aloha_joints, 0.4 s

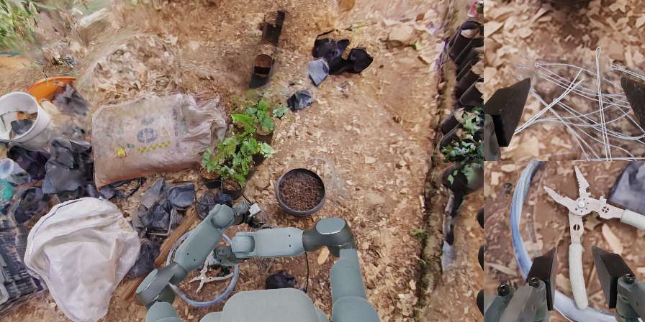R joints -6 78 -80 80 49 -34 -19, 271 154 112, -18 43 -89, 98 8 -16, 32. L joints 33 -70 21 -72 -9 37 36, 502 -59 149, 21 -56 -80, -90 -42 5, 75. Camera 62 34 1529, 48 -2 -88, -7 -100 -2
[0.577, -1.225, 0.367, -1.256, -0.163, 0.652, 0.620, 0.74, -0.102, 1.361, -1.398, 1.388, 0.848, -0.596, -0.339, 0.31]

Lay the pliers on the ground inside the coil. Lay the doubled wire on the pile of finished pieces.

done
